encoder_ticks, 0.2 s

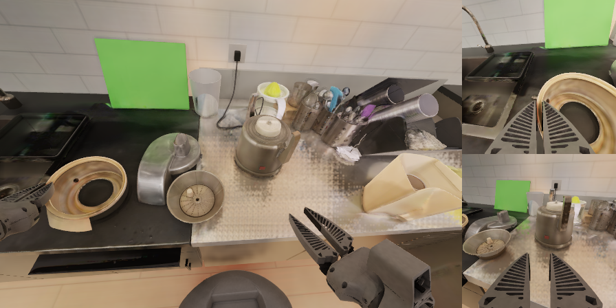R joints -112 -14 -5 -154 1 -26 3, 362 -120 159, 86 27 -43, 30 -95 0, 38. L joints 84 36 -31 -116 -40 40 3, 499 553 107, 80 20 -56, 16 -98 -13, 9. Camera 230 94 563, 64 -11 -76, -8 -99 7
775,1886,1992,301,2057,1757,2085,38,3002,2457,1691,723,1598,2505,2083,9

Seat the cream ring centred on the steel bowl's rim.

775,1886,1992,301,2057,1757,2085,40,2998,2458,1690,726,1592,2510,2080,0
